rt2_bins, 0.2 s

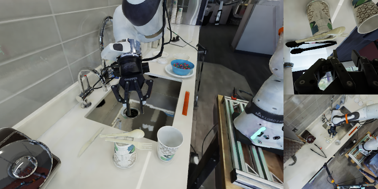R 447 282 197, -41 60 -69, -91 -36 22, 38. Camera 326 568 500, 27 -75 -61, -93 -38 5

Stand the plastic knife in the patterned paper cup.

0 145 141 130 112 123 122 145
